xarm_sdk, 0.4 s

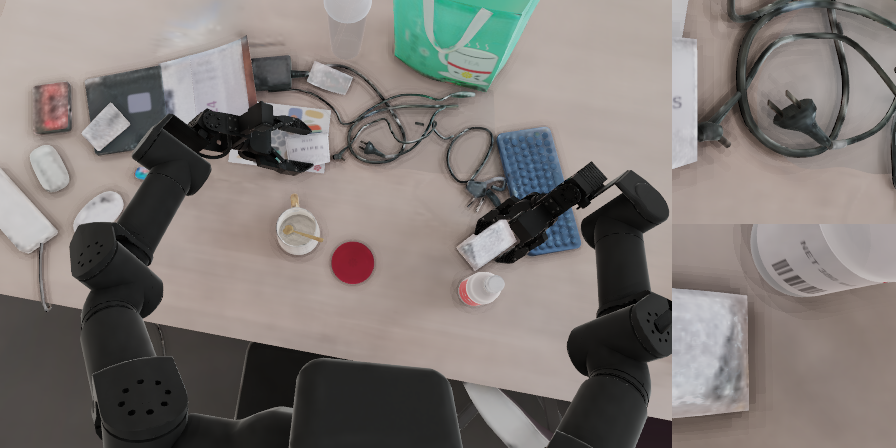R 410 -239 11, -37 36 -86, 69 72 1, 64. L 538 169 28, 19 -78 -59, -97 -24 1, 74. Camera 154 42 1155, 20 4 -98, 18 -98 0
right.set_servo_cartesian([409.5, -238.9, 11.2, 179.4, -31.2, 136.6])
right.set_gripper_position(505)
left.set_servo_cartesian([538.5, 169.2, 28.1, 179.3, -53.6, -75.5])
left.set_gripper_position(581)

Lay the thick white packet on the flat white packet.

right.set_servo_cartesian([417.0, -207.6, 46.8, 179.6, -32.1, 131.1])
right.set_gripper_position(417)
left.set_servo_cartesian([545.0, 171.1, 17.1, 180.6, -53.5, -76.6])
left.set_gripper_position(714)
